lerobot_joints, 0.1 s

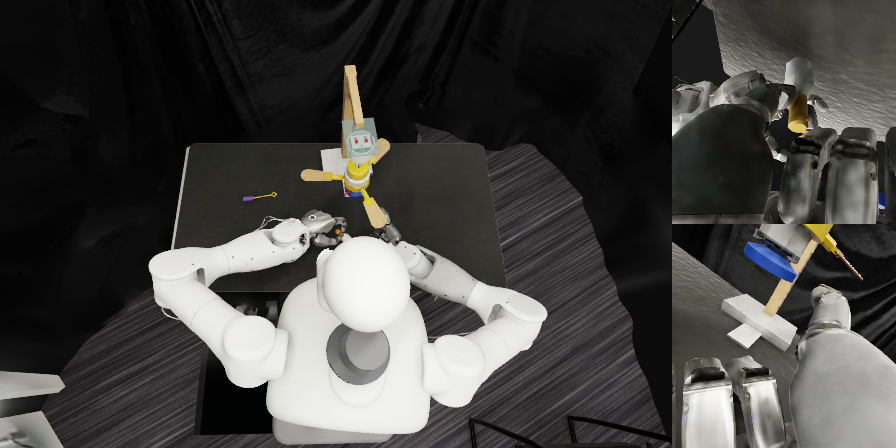R joints 49 -54 2 105 46 -21 13, 463 -53 132, 70 68 23, -6 -26 96, 91, tips -55 -50 201, -53 -156 200, -17 -80 100, 3 -81 93, 21 -87 83. L joints 58 -54 -1 108 -93 -9 -13, 389 49 123, -5 -57 -82, 97 -22 9, 13, tips -31 92 194, -31 114 196, -13 80 100, 8 81 93, 26 87 83. Camera 1 43 1275, 35 2 -94, 9 -100 1
{"right_j1.pos": 48.8, "right_j2.pos": -53.7, "right_j3.pos": 2.2, "right_j4.pos": 105.3, "right_j5.pos": 46.3, "right_j6.pos": -21.4, "right_j7.pos": 12.7, "right_grip.pos": 97, "right_thumb_x.pos": -55.1, "right_thumb_y.pos": -50.1, "right_thumb_z.pos": 201.3, "right_index_x.pos": -53.2, "right_index_y.pos": -155.9, "right_index_z.pos": 200.0, "right_middle_x.pos": -17.1, "right_middle_y.pos": -79.9, "right_middle_z.pos": 99.7, "right_ring_x.pos": 3.0, "right_ring_y.pos": -81.3, "right_ring_z.pos": 93.4, "right_little_x.pos": 21.4, "right_little_y.pos": -86.8, "right_little_z.pos": 82.8, "left_j1.pos": 57.6, "left_j2.pos": -54.5, "left_j3.pos": -1.4, "left_j4.pos": 108.2, "left_j5.pos": -92.7, "left_j6.pos": -8.9, "left_j7.pos": -13.4, "left_grip.pos": 13, "left_thumb_x.pos": -30.9, "left_thumb_y.pos": 92.1, "left_thumb_z.pos": 193.5, "left_index_x.pos": -31.4, "left_index_y.pos": 113.9, "left_index_z.pos": 195.6, "left_middle_x.pos": -12.5, "left_middle_y.pos": 79.8, "left_middle_z.pos": 100.3, "left_ring_x.pos": 7.6, "left_ring_y.pos": 81.1, "left_ring_z.pos": 93.5, "left_little_x.pos": 25.6, "left_little_y.pos": 87.0, "left_little_z.pos": 82.5}

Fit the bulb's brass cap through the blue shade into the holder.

{"right_j1.pos": 41.3, "right_j2.pos": -53.1, "right_j3.pos": 8.3, "right_j4.pos": 108.5, "right_j5.pos": 58.1, "right_j6.pos": -23.1, "right_j7.pos": 12.1, "right_grip.pos": 100, "right_thumb_x.pos": -55.1, "right_thumb_y.pos": -50.3, "right_thumb_z.pos": 201.3, "right_index_x.pos": -53.2, "right_index_y.pos": -155.8, "right_index_z.pos": 200.1, "right_middle_x.pos": -17.1, "right_middle_y.pos": -79.9, "right_middle_z.pos": 99.7, "right_ring_x.pos": 3.0, "right_ring_y.pos": -81.3, "right_ring_z.pos": 93.4, "right_little_x.pos": 21.4, "right_little_y.pos": -86.8, "right_little_z.pos": 82.8, "left_j1.pos": 57.6, "left_j2.pos": -54.5, "left_j3.pos": -1.4, "left_j4.pos": 108.2, "left_j5.pos": -92.7, "left_j6.pos": -8.9, "left_j7.pos": -13.4, "left_grip.pos": 0, "left_thumb_x.pos": -31.0, "left_thumb_y.pos": 92.0, "left_thumb_z.pos": 193.6, "left_index_x.pos": -31.4, "left_index_y.pos": 113.8, "left_index_z.pos": 195.5, "left_middle_x.pos": -12.5, "left_middle_y.pos": 79.8, "left_middle_z.pos": 100.3, "left_ring_x.pos": 7.5, "left_ring_y.pos": 81.2, "left_ring_z.pos": 93.4, "left_little_x.pos": 25.6, "left_little_y.pos": 87.1, "left_little_z.pos": 82.5}
